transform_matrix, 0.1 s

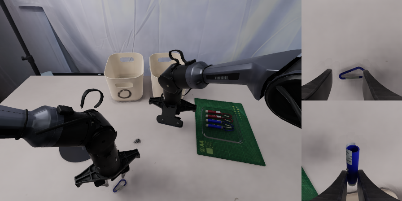R 379 -83 69, 31 -11 -95, 27 96 -2, 12. L 154 107 42, -2 0 -100, 46 -89 -1, 39. Camera -9 1 493, 74 -1 -68, -1 -100 0
right matrix: -0.911 0.274 0.308 0.379 0.253 0.962 -0.106 -0.083 -0.325 -0.019 -0.946 0.069; gripper: 0.012
left matrix: 0.888 0.459 -0.023 0.154 0.459 -0.889 0.003 0.107 -0.019 -0.013 -1.000 0.042; gripper: 0.039

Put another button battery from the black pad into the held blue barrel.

right matrix: -0.912 0.273 0.307 0.379 0.252 0.962 -0.107 -0.083 -0.325 -0.020 -0.946 0.069; gripper: 0.000
left matrix: 0.767 0.640 -0.047 0.186 0.639 -0.768 -0.030 0.136 -0.055 -0.007 -0.998 0.053; gripper: 0.023
